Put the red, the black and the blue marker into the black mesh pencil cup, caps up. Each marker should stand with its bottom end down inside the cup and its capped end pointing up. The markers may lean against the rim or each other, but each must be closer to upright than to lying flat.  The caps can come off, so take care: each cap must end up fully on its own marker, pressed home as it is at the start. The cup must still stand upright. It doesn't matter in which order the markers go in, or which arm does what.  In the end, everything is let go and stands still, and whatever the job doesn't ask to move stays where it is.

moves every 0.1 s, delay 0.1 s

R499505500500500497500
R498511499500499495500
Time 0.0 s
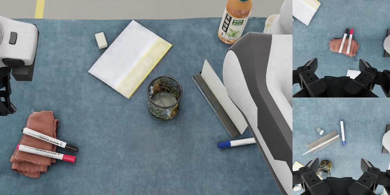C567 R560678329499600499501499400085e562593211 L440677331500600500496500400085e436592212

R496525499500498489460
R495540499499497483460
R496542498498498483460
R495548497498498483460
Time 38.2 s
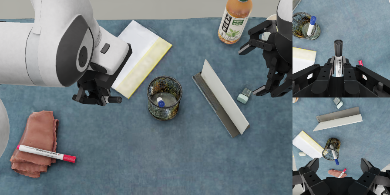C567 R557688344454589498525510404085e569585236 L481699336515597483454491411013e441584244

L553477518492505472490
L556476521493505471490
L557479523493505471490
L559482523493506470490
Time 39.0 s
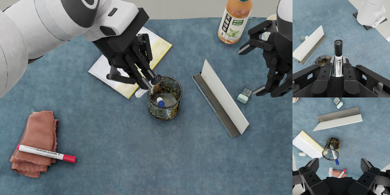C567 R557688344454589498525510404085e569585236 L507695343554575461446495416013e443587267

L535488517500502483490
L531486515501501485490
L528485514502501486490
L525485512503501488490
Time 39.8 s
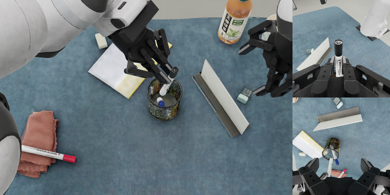C567 R557688344454589498525510404085e569585236 L517698347563563455443497418013e446592280

L522485510506500493490
L520485509506500493490
L518485509506499493490
L516485509506499493490
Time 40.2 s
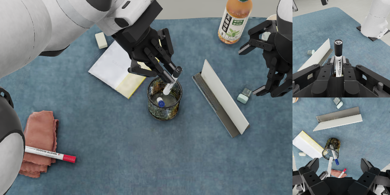C567 R557688344454589498525510404085e569585236 L519698347563562454443498418013e446592281

L515485509506499493490
L514485509506499493490
L514484508506499493490
L514484508506499493490
L514484508506499493490
L514484508506499494490
L514484508506499494490
L512486507505499495490
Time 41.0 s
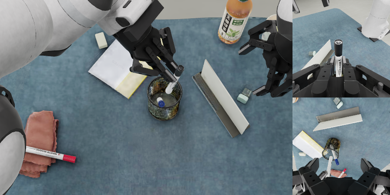C567 R557688344454589498525510404085e569585236 L520697348564562454443499418013e446592282

L510488506505499495490
L509489505505499496490
L508490505504499496490
L508490505504499496490
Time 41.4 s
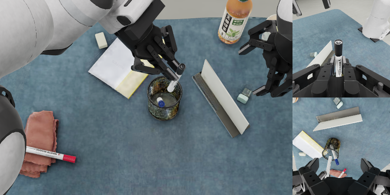C567 R557688344454589498525510404085e569585236 L521696348565561455443500418013e447592282

L508490505504499496490
L508490505504499496490
L508490505504499496490
L508490505504499496490
L506491504504499497490
L504494502503499498490
L501496500
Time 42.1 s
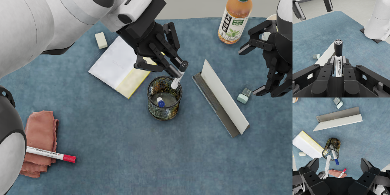C567 R557688344454589498525510404085e569585236 L522695350567560456443503418013e447592282

L500497499
L499497499
L499497499
L499497498
L498497498
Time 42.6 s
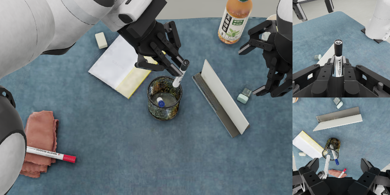C567 R557688344454589498525510404085e569585236 L523695350567560457443504418013e447592282

L498497497
L498498497
L498498497
L498499497
L498499497
L497503498
L497508498
L496520500
L495532500
L495543502
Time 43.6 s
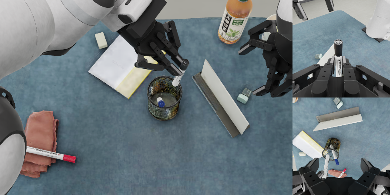C567 R557688344454589498525510404085e569585236 L522697351567561458444506418013e447593283

L496548503
L497540503
L498535503
L499529504
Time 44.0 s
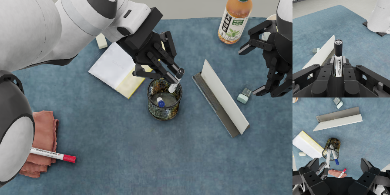C567 R557688344454589498525510404085e569585236 L521707351567561458444505418013e448595287

L499524505
L500517504
L501515505
L501514505
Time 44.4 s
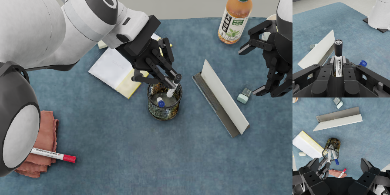C567 R557688344454589498525510404085e569585236 L520713351567561458444505417013e448598290

L501515505
L501514505
L501514506
L502514506
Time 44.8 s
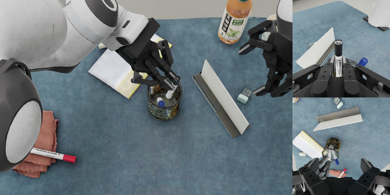C567 R557688344454589498525510404085e569585236 L520716351567562458444505417013e448598292

L502513506
L502512505
L502511505
L502508505
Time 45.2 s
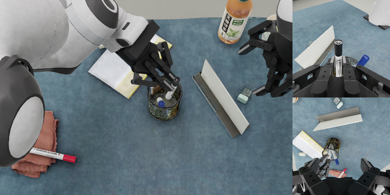C567 R557688344454589498525510404085e569585236 L520718352567562458444505417013e449599293

L502507505
L502506505500500499514
L502505504500500499514
L502505504499500499514
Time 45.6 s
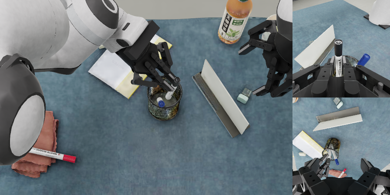C567 R557688344454589498525510404085e569585236 L520719352567562458444505417017e449600294

L501505503499500499506
L501505503
L501505503
L501505503
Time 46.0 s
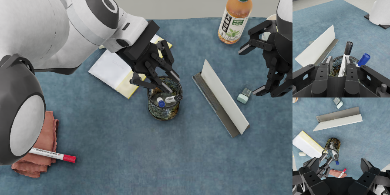C567 R557688344454589498525510404085e569585236 L520719352567562458444505417027e449600294

L501505503
L502505503
L502504503
L501503502
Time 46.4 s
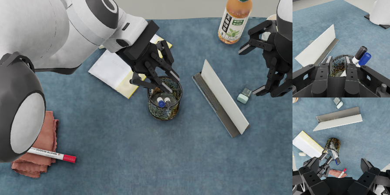C567 R557688344454589498525510404085e569585236 L520720352567561458444505417026e449600295

hold
hold
hold
hold
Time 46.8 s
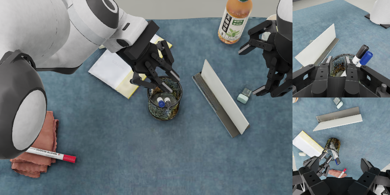C567 R557688344454589498525510404085e569585236 L520720353567561458444505417026e449601296

L499495500
L497490500
L490480499500500501500
L484471497500500503500
L474467491502499510500
L466465485505497518500
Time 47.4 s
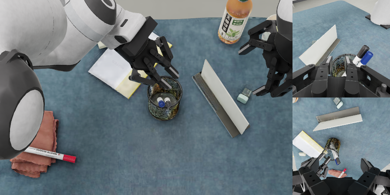C567 R557688344454589498525510404085e569585236 L519718355568561459445506417026e448600294

L458470475506496524507
L454475469508495528507
L451483464509494529507
L451489462510493530500
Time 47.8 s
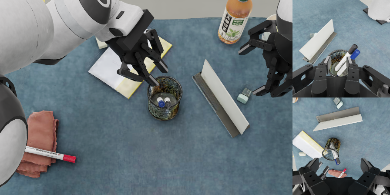C567 R557688344454589498525510404085e569585236 L511710353557574464446501416033e446593283

L450495462510493529500
L450498462510493529500
L450501462510493528500
L451503463511493528500
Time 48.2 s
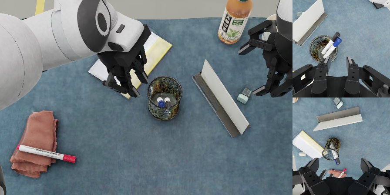C567 R557688344454589498525510404085e569585236 L499709345536589473451494413033e444587268

L452506463511493528500
L452507464512493528500
L452509464512493527500
L451510466512493527500
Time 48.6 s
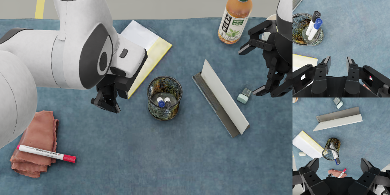C567 R557688344454589498525510404085e569585236 L487713337512598482458488410033e443585256

L450512467513493527500
L449514469513493527500
L450516471513493527500
L450518472513493526500
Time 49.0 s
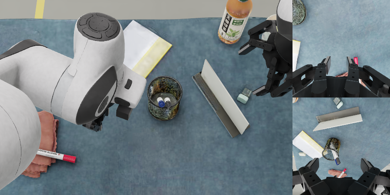C567 R557688344454589498525510404085e569585236 L476718328487599489467486407033e444585248

L462511480511495519500
L463514482511496519500
L461516484512496520500
L467512488511496517500
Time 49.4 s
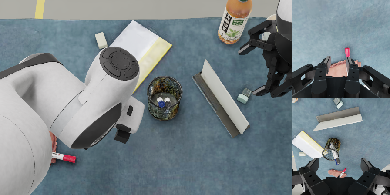C567 R557688344454589498525510404085e569585236 L465724321464593496475486404033e446585246

L469518487510496516500
L471521489509496516500
L473523490508496515500
L478525490506497512500
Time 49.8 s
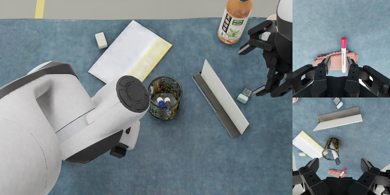C567 R557688344454589498525510404085e569585236 L458727318452587502479490403033e448585247

L483524492504497508500
L485521494503498506500
L486517496502498505500
L488513498503498504500
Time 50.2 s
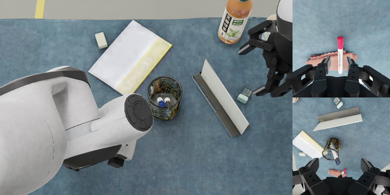C567 R557688344454589498525510404085e569585236 L454734316445583503481491402033e449586256

L491510500503499503500
L492509501503499503500
L493509502503499502500
L493510502503499502500
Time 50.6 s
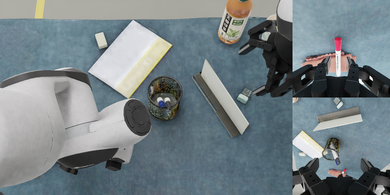C567 R557688344454589498525510404085e569585236 L452737315443582503482491402033e448586261

L494509502503499502500
L495507502
L496505502
L496503503
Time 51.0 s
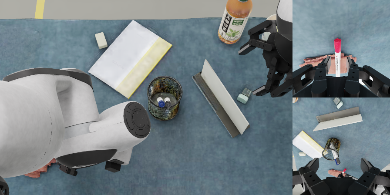C567 R557688344454589498525510404085e569585236 L452738314443582503482491402033e448587264

L496502503
L496501502
L497501501
L497500502
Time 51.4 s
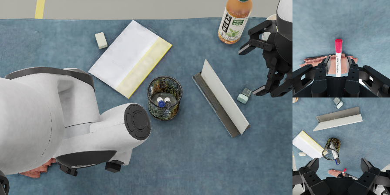C567 R557688344454589498525510404085e569585236 L451739315443582504482493402033e448587265

L497500502
L497500502
L497500501
L497500501
L497500500
L497500500
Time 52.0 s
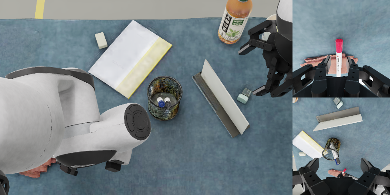C567 R557688344454589498525510404085e569585236 L452739315442582505482493402033e447587265

L497500500
L497500500
L497500500
L497500500
L497500500
L498500500
hold
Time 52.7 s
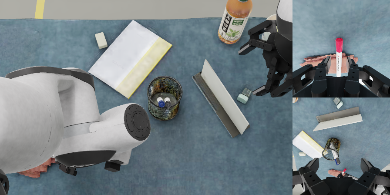C567 R557688344454589498525510404085e569585236 L451739315442581505483493402033e447587265

hold
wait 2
L499502500
L498505500
L495509500
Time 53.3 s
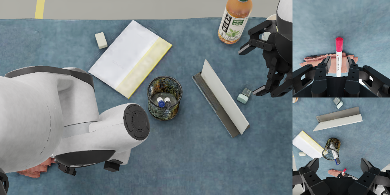C567 R557688344454589498525510404085e569585236 L450739316442581505483494402033e447587266

L493514499
L493515499
L494515498
L497512499
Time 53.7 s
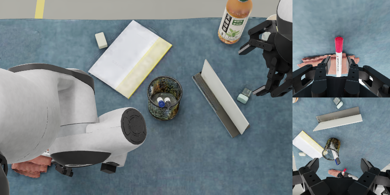C567 R557688344454589498525510404085e569585236 L448742315441580506482494402033e446588270

L499509501
L500506502
L501504502
L501502502
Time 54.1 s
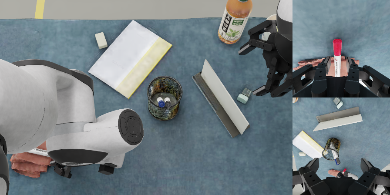C567 R557688344454589498525510404085e569585236 L447744315441580505483493402033e445589274

L501502501
L501501501
L502501501
L502501501
L502501501
L502501501500500498466
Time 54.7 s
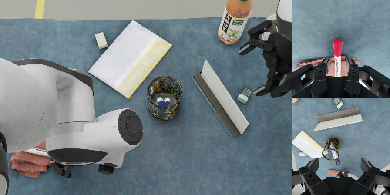C567 R557688344454589498525510404085e569585236 L447745315441580505483493402033e445589274

L502501501500500498466
L502501501500500498467
L502501501500500498482
L502501501500500498487
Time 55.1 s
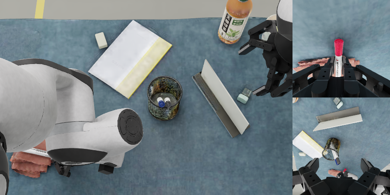C567 R557688344454589498525510404085e569585236 L446745315441580505483493402013e445589274

L502501500499500498487
L502501500499500499487
hold
hold
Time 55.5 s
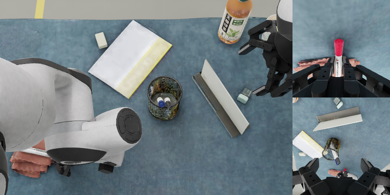C567 R557688344454589498525510404085e569585236 L447745316441581505483493402013e445589274

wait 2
L502493500
L503485500
L507465502496503493490
L511444505494505488490
L514426512495507483490
L513414516498509481490e499491363
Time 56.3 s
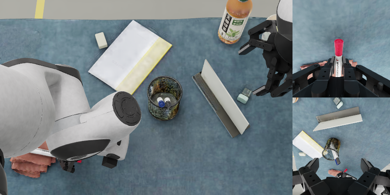C567 R557688344454589498525510404085e569585236 L452738317452587493482483403013e446587263

L506431509502509486490
L510437504500508486490
L518444498496507484490
L528448499491508480490
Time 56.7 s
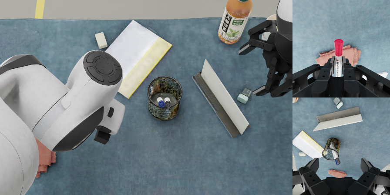C567 R557688344454589498525510404085e569585236 L456720323464593496473486405013e445585241

L534446504490508477490
L540448508489508475490
L543450509489508475490
L547455509489509475490
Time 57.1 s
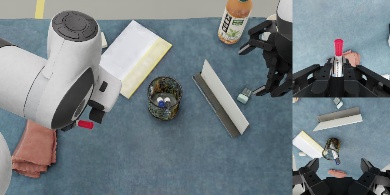C567 R557688344454589498525510404085e569585236 L463707327485598489464484408013e441585235

L550460508488509474490
L552467509488509474490
L553473510487509474490
L542483507490507481490
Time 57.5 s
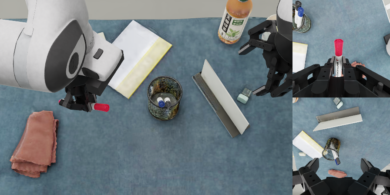C567 R557688344454589498525510404085e569585236 L475695331507598481454486412013e438585238

L544486508489508480490
L549486508489508478490
L555485510488510474490
L558486513488510473490
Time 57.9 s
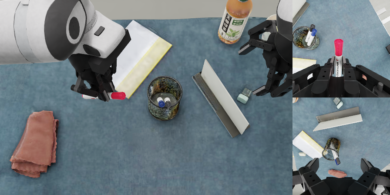C567 R557688344454589498525510404085e569585236 L485692335524593472447488416013e439584248

L559489514488510473490
L560493515489510473490
L547494510492508479490
L547496510492508479490
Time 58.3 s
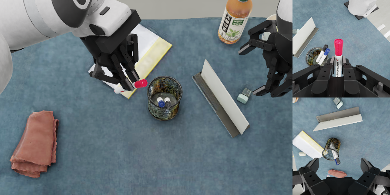C567 R557688344454589498525510404085e569585236 L498692341542582461439493421013e442586262

L546495508492508479490
L544492506493508480490
L541493506495507482490
L538493505496506485490
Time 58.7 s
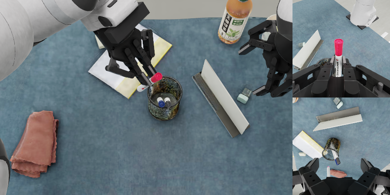C567 R557688344454589498525510404085e569585236 L508695345552571452434498425013e445590275

L535492503497505486490
L532490501497505488490
L530488499498504489490
L526486498498504490490
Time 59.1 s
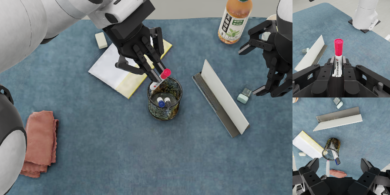C567 R557688344454589498525510404085e569585236 L512697348556566449433500426013e447593282

L525485497499503491490
L525485496499503492490
L526486496500503493490
L526486496500503493490
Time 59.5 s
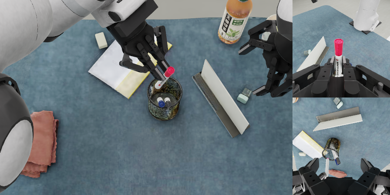C567 R557688344454589498525510404085e569585236 L514698349557564448432501427013e448594285

L524486495500502493490
L522485495500502494490
L520485494500502494490
L519484494500502494490
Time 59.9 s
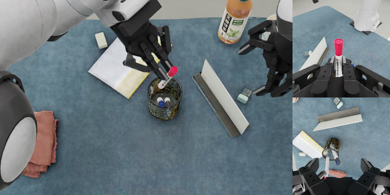C567 R557688344454589498525510404085e569585236 L516699350557563448432501427013e448595286

L518484494500502494490
L518484494500502494490
L518484493500502494490
L518484493500502494490
L515486493500502495490
L512487494500502496490
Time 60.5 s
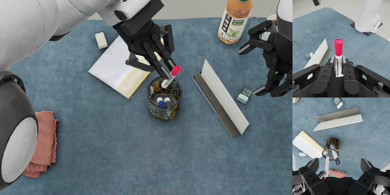C567 R557688344454589498525510404085e569585236 L518698349558563448431502427013e448595286

L510488494500501496490
L508490495500501497490
L507491496500501497490
L506491496
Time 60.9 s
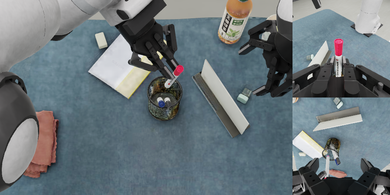C567 R557688344454589498525510404085e569585236 L519697349558562447431503428013e449595286

L506491496
L506492496
L506492496
L505493496
L504494496
L503494496
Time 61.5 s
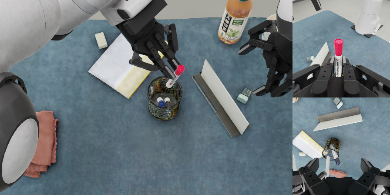C567 R557688344454589498525510404085e569585236 L520696349559561447431504428013e449595286

L503494497
L503494497
L503494497
L503494497
L503495497
L503495497
L502496497
L501497497
L501497497
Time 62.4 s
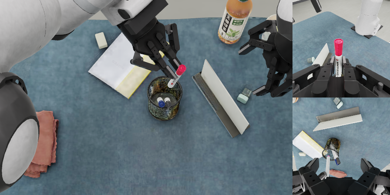C567 R557688344454589498525510404085e569585236 L521696349559560447430505428013e449595286

L500497498
L500501499
L499506499
L498518502
L496531504
L495543507
L494548509
L495539509
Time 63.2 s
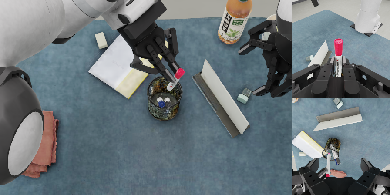C567 R557688344454589498525510404085e569585236 L520702349559560446430505429013e450597289

L496533509
L497526510
L498523511
L499516509
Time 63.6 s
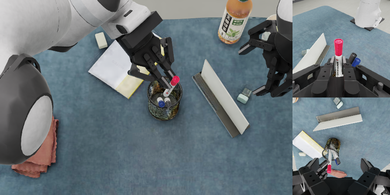C567 R557688344454589498525510404085e569585236 L518712350559560445430504429013e451601294

L500515509
L500514508
L500514508
L499513507
